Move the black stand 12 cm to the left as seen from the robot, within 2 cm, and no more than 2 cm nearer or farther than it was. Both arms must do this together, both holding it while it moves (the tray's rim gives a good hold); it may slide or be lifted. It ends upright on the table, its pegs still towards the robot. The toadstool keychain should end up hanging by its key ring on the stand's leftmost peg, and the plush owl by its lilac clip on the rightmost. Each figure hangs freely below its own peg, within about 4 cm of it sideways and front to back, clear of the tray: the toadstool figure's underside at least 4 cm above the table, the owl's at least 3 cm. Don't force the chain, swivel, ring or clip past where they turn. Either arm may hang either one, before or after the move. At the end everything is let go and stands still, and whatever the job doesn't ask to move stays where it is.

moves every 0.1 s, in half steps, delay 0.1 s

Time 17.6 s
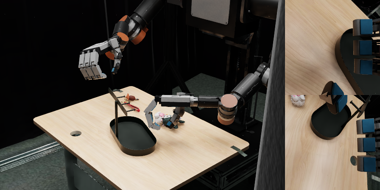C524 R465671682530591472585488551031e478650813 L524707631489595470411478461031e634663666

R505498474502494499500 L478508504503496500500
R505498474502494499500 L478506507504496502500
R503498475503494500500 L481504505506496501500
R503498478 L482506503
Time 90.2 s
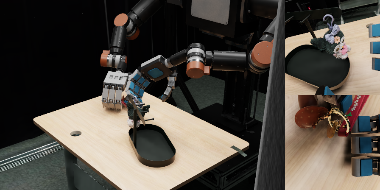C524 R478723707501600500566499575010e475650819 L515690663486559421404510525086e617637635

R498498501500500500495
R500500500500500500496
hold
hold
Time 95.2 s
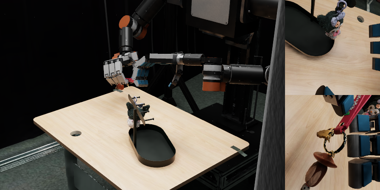C524 R486694711527586457579505561000e481657836 L523677669489596473401492509087e633651632

R519480498488506491500 L509490505518496501500
R516482498488504491500 L508492504516496501500
R515484496491504492500 L506490505516496501500
R518484494491504492500 L508488507517496502500
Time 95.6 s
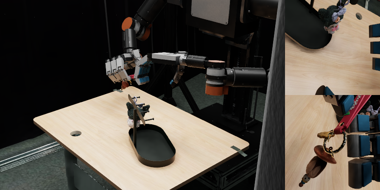C524 R489689710531580449582505557000e485659835 L525675670489598486401490504087e636654634

R522482493489504493500 L509488505520494502500e517522522
R519486495491504495500 L508492504517496502500e514520522
R521488494492504493500 L506492505516496501500
R521486491492504493500 L508490507518496501500
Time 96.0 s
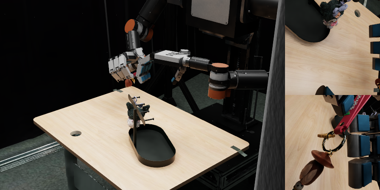C524 R493686709533575442584505554000e489661834 L527672672488599498401488500087e639658638

R523486490492502493500 L508488507518496501500
R521488491494502495500 L508490507517496502500
R521488491494502495500 L506490505517496502500
R523488490494502495500 L508490507518494501500
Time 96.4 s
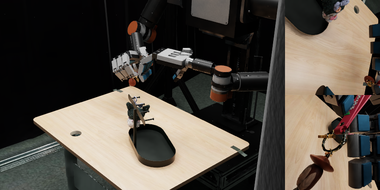C524 R498683707535570437585504552000e493663832 L528670673486598511401487495087e642660641

R524490489494504495500 L508490507517494502500
R523490490494504495500 L506492505517496502500
R524490492494502495500 L506490505517496502500
R524488489494502495500 L505490506518496501500
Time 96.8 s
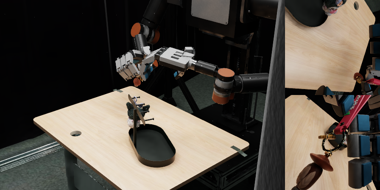C524 R502681705536565433587504550000e498665829 L530667674484596524401486490087e645663645

R524488489495502494500 L505490506518496501500
R523490490496502495500 L505492506516496501500
R523490490495502496500 L505492506517496502493
R523488490494502495500 L502490506518496501493
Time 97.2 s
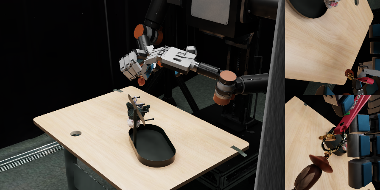C524 R507678703537561430587503548000e502666826 L531665675482592535402487485087e647665650

R524488489494504495500 L502492506518496501500
R523490490494504495500 L502492506517496502500
R524490492494502495500 L503492508517494502495
R524488489494502495500 L501492507517494502495
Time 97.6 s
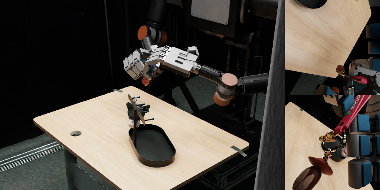C524 R512676701537556426589502546000e508667822 L531663677480586547403488480080e648667655

R524488489494502495500 L501494507518496501500
R523490490495502496500 L501494507518496501500
R521490491495502496500 L499494506516496501492
R521490491494502495500 L499494506514496502492
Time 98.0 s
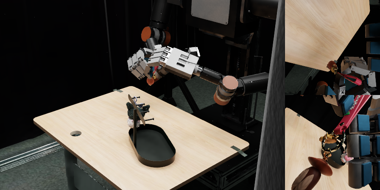C524 R517673699538552423590501545000e513667818 L531661678477579557404490475073e649668661

R518492491496502495500 L499496506514496502500
R517494492498502497500 L498496504513498500500
R514494495496502498500 L498496504511498501500
R512494496496502498500 L498498504508498501500
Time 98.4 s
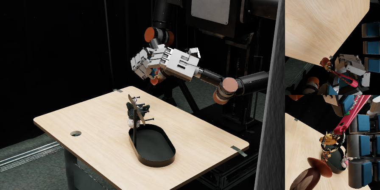C524 R520672697538548421590500543000e517667815 L531660679475573564404491472065e649668666

R508496497 L496496505513496500490
Re491498495 L493494508518496501490
Re486498495 L493496508520496502500
L495496506517496502500
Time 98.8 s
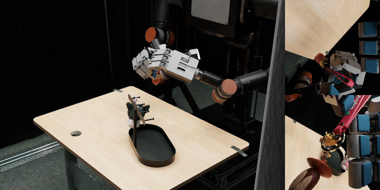C524 R522671696538547420591500542000e518666814 L530659680473565571405494469053e648668671

L496498505513496500490e505500509
L496498505513496500490e504500505
L496496508511498501500
L495498506511498501500
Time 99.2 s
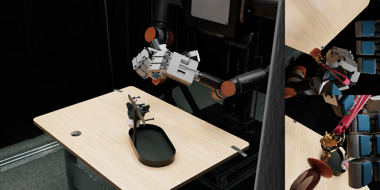C524 R522671696538547420591500543000e517666813 L529659682470557576406496466042e648667674

L495498504511498501500
L497498502508498501500
L498498504506498501500e506502498
L498498504507498499490e505502496
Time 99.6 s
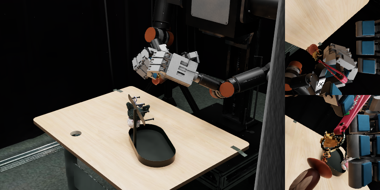C524 R522671696538547420591500543000e517666813 L528658682468551580407498464042e647667677

Re489498496 L498498504508500501489
Re486498495 L497498502508498501500
L497498502507498499500
L498498504507498499500
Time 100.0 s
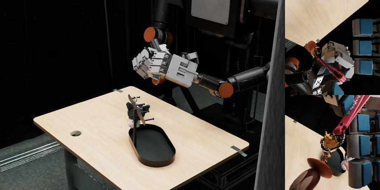C524 R522671696538547420590500543000e516666813 L528658683467547582407499463030e647666678

L497498502508498501500
L497500502508498501500
L497500502506498501500
L498498504506498501500
